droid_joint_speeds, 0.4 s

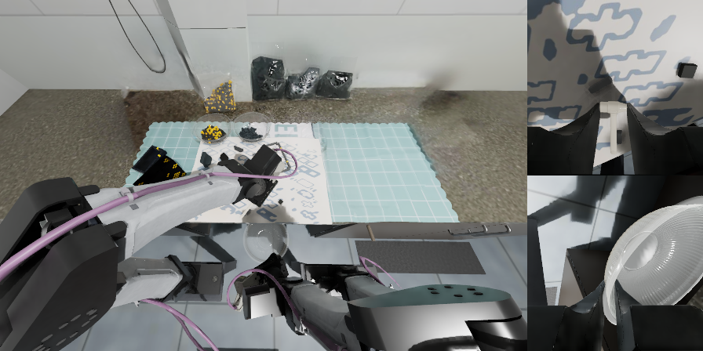R joints 97 96 18 5 24 -20, 56 -31 -68, 37 31 -88, 83 32 46, 9. L joints -40 96 54 -27 -3 -3, 252 26 25, 31 -19 -93, -60 -80 -3, 31. Camera 67 -2 561, 45 1 -89, 1 -100 -1

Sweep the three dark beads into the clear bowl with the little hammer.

[0.00, 0.00, 0.00, 0.00, 0.00, 0.00, 1.00, -0.31, -0.01, 0.00, 0.02, 0.09, 0.29, 0.69]
